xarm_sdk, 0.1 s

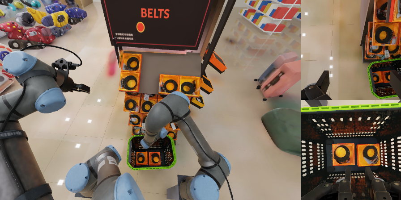R 369 -36 616, -27 -2 -96, -10 99 1, 23. L 369 364 1306, 48 1 -88, -1 -100 -2, 88. Camera -48 -45 1777, 64 4 -77, 8 -100 1
right.set_servo_cartesian([369.4, -36.3, 616.2, 179.6, -15.7, -174.0])
right.set_gripper_position(227)
left.set_servo_cartesian([369.4, 364.4, 1306.0, -178.9, -28.7, -0.8])
left.set_gripper_position(850)

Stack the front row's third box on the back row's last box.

right.set_servo_cartesian([368.0, -48.2, 676.2, 177.7, -13.7, -180.1])
right.set_gripper_position(221)
